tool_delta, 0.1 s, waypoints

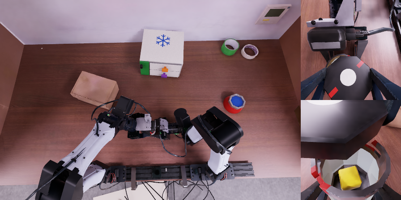R 3 869 173, -94 35 -1, -1 0 100, 58. L -15 786 160, 67 74 -3, -3 -2 -100, 58. Camera 894, 0 93 36, 100 0 0

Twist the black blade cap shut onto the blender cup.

R500500500500500500482 L504487508505492499483
